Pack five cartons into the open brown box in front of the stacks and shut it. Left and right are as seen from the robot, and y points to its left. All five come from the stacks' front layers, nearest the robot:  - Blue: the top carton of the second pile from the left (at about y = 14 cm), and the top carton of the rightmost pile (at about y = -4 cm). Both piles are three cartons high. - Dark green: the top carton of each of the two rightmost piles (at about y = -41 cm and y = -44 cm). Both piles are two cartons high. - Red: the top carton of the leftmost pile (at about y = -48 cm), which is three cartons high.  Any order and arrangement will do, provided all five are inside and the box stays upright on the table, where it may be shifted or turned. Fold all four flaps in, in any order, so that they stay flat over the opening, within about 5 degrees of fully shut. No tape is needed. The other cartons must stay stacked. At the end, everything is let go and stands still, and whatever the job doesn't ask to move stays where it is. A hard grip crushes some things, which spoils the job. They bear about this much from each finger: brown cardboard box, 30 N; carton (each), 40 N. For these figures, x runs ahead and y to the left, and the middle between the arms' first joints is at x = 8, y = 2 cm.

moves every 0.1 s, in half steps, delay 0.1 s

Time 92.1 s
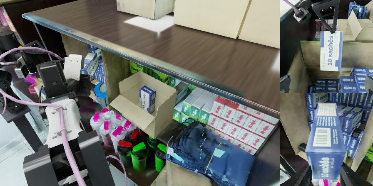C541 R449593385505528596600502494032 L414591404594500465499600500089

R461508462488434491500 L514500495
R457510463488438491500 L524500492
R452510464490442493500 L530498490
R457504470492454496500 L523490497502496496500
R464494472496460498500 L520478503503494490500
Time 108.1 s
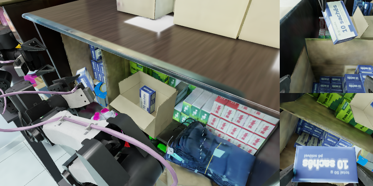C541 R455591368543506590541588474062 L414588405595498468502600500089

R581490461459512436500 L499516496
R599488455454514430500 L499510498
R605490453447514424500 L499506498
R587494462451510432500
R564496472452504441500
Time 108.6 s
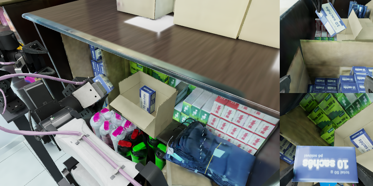C541 R472588360554508584561565454062 L414591404594501466499600499089

R547498479457500450500
R542496483460498455500
R541494484466496458500
R542492486467496460500
R536494491467494463500
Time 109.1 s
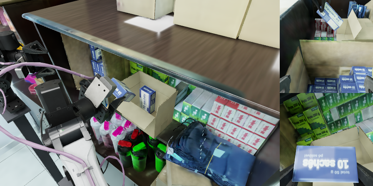C541 R485586355563510577570535438062 L414591404594501466499600499089

R532496496467492463500
R521500511473486471500
R512502526481484479500
R503504540486480485500
R501502544492478489500
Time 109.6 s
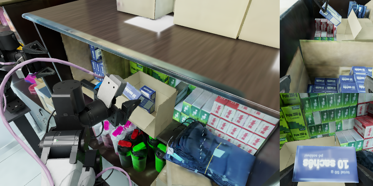C541 R496587351571513569568510428062 L414591404594501466499600499089

R508500554496480491500
R516500558500484493500
R520500565501484494500
R524494567505486494500
R527486565508488491500
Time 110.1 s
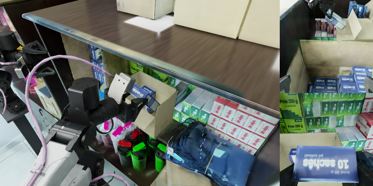C541 R501593358570520569570500429062 L414591404594501466499600500089

R528480564510490490500
R518468547514490489500
R506460531517492489500
R498458517518492491500
R496460511517494492500
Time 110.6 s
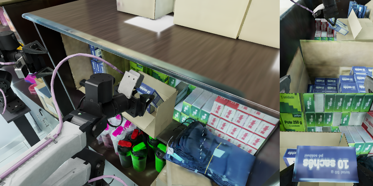C541 R506597366569523569571496430062 L414591404594501466499600500089

R496470511514494495500
R496474508512496496500
R498478507510496497500
R498486504508498497500
R500492503
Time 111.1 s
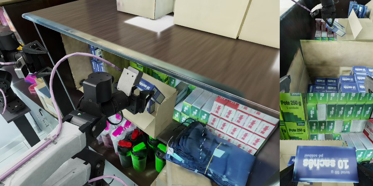C541 R506593367568517571573498431062 L414591404594500466499600500089

hold
hold
R500506500
R499506498
R499504498
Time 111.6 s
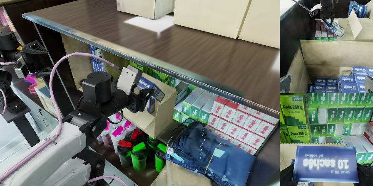C541 R506592367568515572573499432062 L414591404594500466499600500089

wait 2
R511528514486500511500
R523552530474500522500
R522546529476500521500
R524546535474500525500
R525538536476500528500
R521514531486502521500
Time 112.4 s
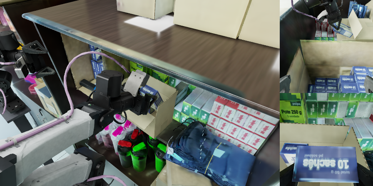C541 R509603371565535567573494432062 L414591404594500466499600500089

R527526535484502525500
R528544534477500530500
R526528528484502525500
R527534532484500525500
R521536531484500525500
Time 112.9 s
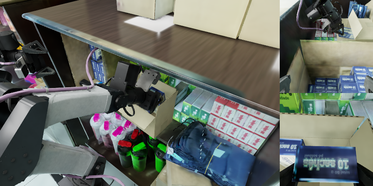C541 R515612378559555559573494432062 L414591404594500466499600500089

R523534530485502524500
R519534525487502520500
R516530518491502517500
R515528516493502513500
R514526515494502512500
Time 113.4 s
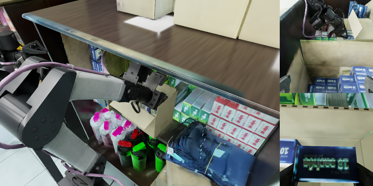C541 R519620382552567553574495433062 L414591404594500466499600500089

R510518513496502511500
R511510512498504507500
R511508512499504506500
R510510510499504506500
R511510512499504506500
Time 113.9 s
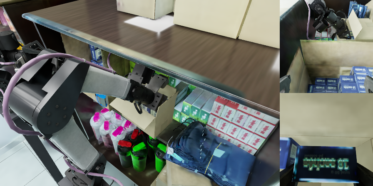C541 R520625384549571551575496434062 L414591404594500466499600500089

R513508510499504506500
R512506509501504504500
R508504507
R505504504
R504504502499504506500
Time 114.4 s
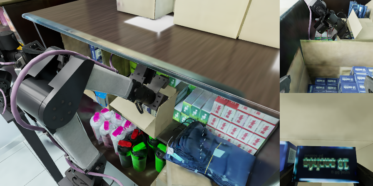C541 R521626385548571550575496434062 L414591404594500466499600500089

R504504502499504506500
R504504502
R503504500
R502504499
R500504497
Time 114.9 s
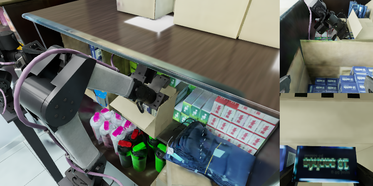C541 R522626385548572550574497432062 L414591404594500466499600500089

R499504496
R498504497
R498504497
R498504497
R498504497
R498504497497500500514
R498504497497500500507
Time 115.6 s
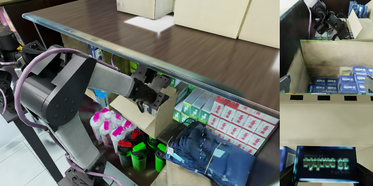C541 R522626385548572550573498432064 L414591404594500466499600500089

R499504498
hold
hold
hold
hold
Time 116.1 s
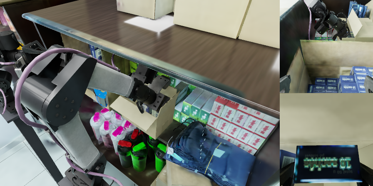C541 R522627385548573549573498432070 L414591404594500466499600500089

R490478490
R481458479
R462434463511500492495
R446416456521498484495
R433420448529498475494
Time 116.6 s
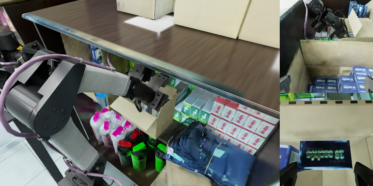C541 R519620382550570551573498432067 L414591404594500466499600500089

R429434443531500474494
R449442426532504473494
R472438413534506472494
R502450408526506478494
R525468411517506482494
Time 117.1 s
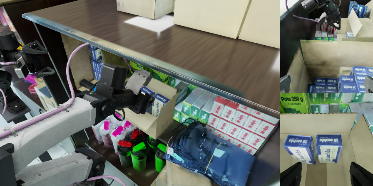C541 R508604369560545566574501432056 L414591404594500466499600500089

R529488420506500488500
R509510456498490494500
R505514474496482498500
R511514484499478498500
R528512474500484497500
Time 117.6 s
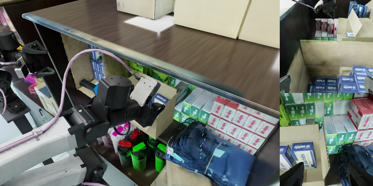C541 R516598353570535563567500426052 L414591404594500466499600500089

R529508475502482496500
R537504487502478493500
R550500490503478490500
R561496491503478490500
R541482501503478485500
